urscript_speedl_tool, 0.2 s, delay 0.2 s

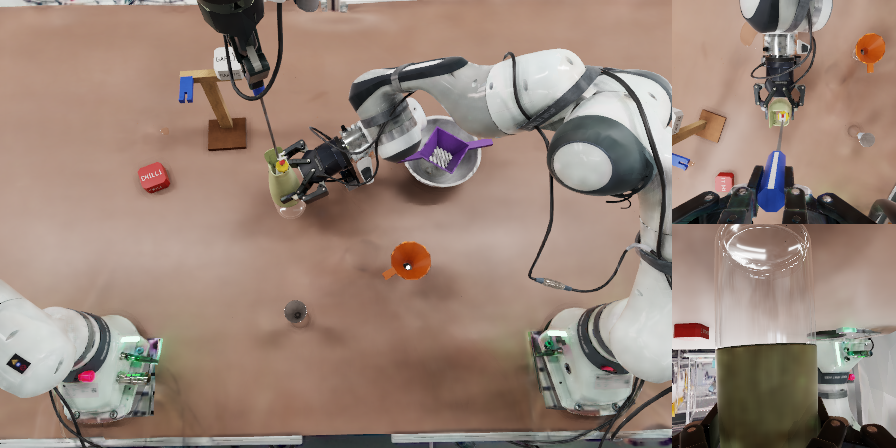R -137 919 413, -89 23 -40, 41 0 -91, 68. L -124 527 411, 1 100 0, 43 0 -90, 18. Camera 1055, -1 94 33, 100 1 0

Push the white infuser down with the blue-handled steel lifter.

speedl(in_tool([0.000, 0.000, 0.000, 0.00, 0.00, 0.00]), a=5) # right
rq_move(170) # right
speedl(in_tool([0.000, 0.001, 0.017, 0.00, 0.00, 0.00]), a=5) # left
rq_move(254) # left
